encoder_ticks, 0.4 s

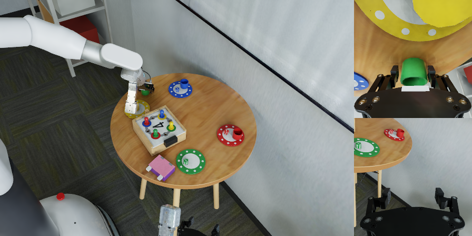R joints -19 67 -10 -89 32 -15 11, 453 -399 118, 85 35 -39, 50 -78 38, 70. L joints -69 15 97 -42 36 -1 -63, 597 253 23, 34 37 -87, -74 68 0, 44. Camera 223 -614 911, 35 56 -75, 86 -51 2
1833,2805,1937,1030,2417,1876,2173,70,1268,2223,3157,1574,2463,2042,1332,44

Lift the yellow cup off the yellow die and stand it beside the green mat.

1833,2805,1937,1030,2417,1876,2173,70,1247,2255,3154,1502,2462,2059,1295,46
